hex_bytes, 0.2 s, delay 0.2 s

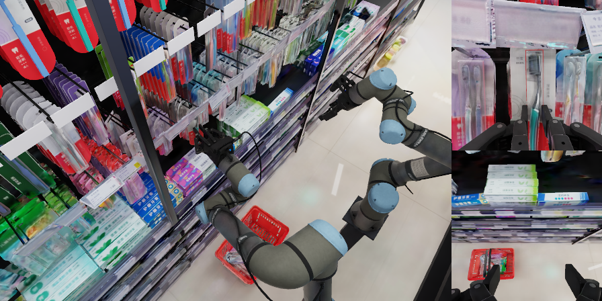R 419 975 888, -38 87 31, 65 1 76, 88. L -108 920 752, -61 -9 79, 79 0 61, 22. Camera 2054, 0 82 58, 100 0 0

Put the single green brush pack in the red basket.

80080080080080080000082E8107AA8C67FF811FFE
